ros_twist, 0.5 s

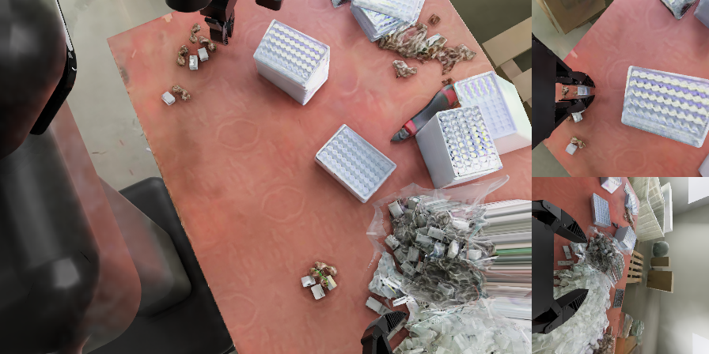R 367 -339 188, 79 21 -57, 25 -97 0, 94. L 332 337 27, -6 -6 -100, -71 -70 9, 16. Camera 167 -207 952, 12 24 -96, 90 -44 0

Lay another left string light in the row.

right_twist: {linear: {x: 0.000, y: 0.000, z: 0.000}, angular: {x: 0.00, y: 0.00, z: 0.00}}
right_gripper: {position: 0.094}
left_twist: {linear: {x: -0.108, y: 0.002, z: 0.093}, angular: {x: 0.05, y: -0.19, z: -0.58}}
left_gripper: {position: 0.009}
